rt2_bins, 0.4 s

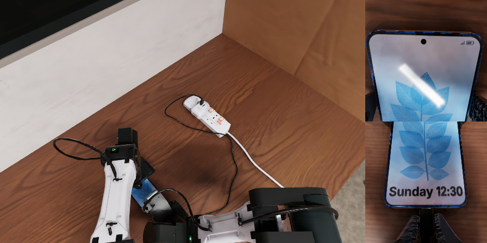R 302 -30 15, 69 2 -72, 6 -100 3, 11. L 422 -26 14, 7 2 -100, 3 -100 -2, 76. Camera 144 -3 784, 39 -33 -86, -66 -75 -1

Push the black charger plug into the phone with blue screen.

0 121 128 125 130 132 130 182 143 130 129 128 128 129 0
